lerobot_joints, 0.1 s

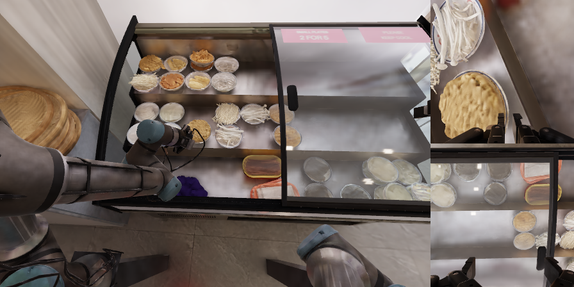R joints 44 -126 111 -94 -70 -42, 373 -467 492, 47 2 -89, 0 100 2, 88. L joints 49 -60 126 -184 -84 -104, 543 142 66, 41 -22 -89, -80 38 -46, 14. Camera 115 -20 798, 49 4 -87, 4 -100 -2
{"right_j1.pos": 43.7, "right_j2.pos": -126.0, "right_j3.pos": 111.1, "right_j4.pos": -94.3, "right_j5.pos": -69.8, "right_j6.pos": -42.4, "right_grip.pos": 100, "left_j1.pos": 49.0, "left_j2.pos": -59.7, "left_j3.pos": 126.4, "left_j4.pos": -183.8, "left_j5.pos": -83.8, "left_j6.pos": -103.8, "left_grip.pos": 16}

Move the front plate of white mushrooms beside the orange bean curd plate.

{"right_j1.pos": 43.7, "right_j2.pos": -126.0, "right_j3.pos": 111.1, "right_j4.pos": -94.3, "right_j5.pos": -69.8, "right_j6.pos": -42.4, "right_grip.pos": 100, "left_j1.pos": 47.9, "left_j2.pos": -63.1, "left_j3.pos": 126.8, "left_j4.pos": -180.9, "left_j5.pos": -83.2, "left_j6.pos": -104.7, "left_grip.pos": 16}
